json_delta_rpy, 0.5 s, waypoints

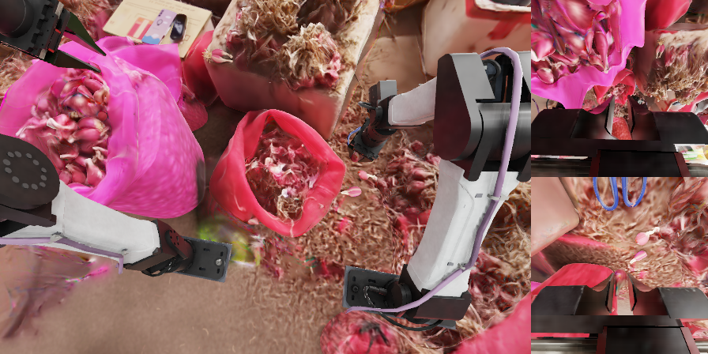R 360 -170 154, 14 -2 -99, -46 -89 -4, 26. L 306 374 558, 28 4 -96, 93 -25 26, 25. Camera 59 4 871, 26 13 -96, 17 -98 -8

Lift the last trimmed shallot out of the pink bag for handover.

{"right": {"position": {"x": -5.3, "y": -8.0, "z": -70.2}, "rotation": {"roll": -3.0, "pitch": 0.3, "yaw": -2.8}, "grip": 0.00}, "left": {"position": {"x": 13.0, "y": 64.1, "z": -8.8}, "rotation": {"roll": 8.1, "pitch": -0.9, "yaw": -0.2}}}
